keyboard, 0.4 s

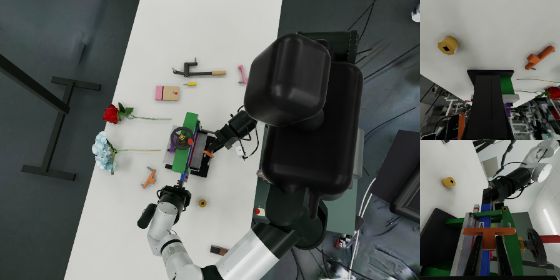R 11 1062 207, -76 20 -62, -27 -96 3, 20. L -119 1102 54, 12 87 49, -97 0 23, 22. Camera 1250, 0 97 22, 100 0 0

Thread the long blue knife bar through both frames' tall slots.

R> x20 L> d3 f1 w14 x22
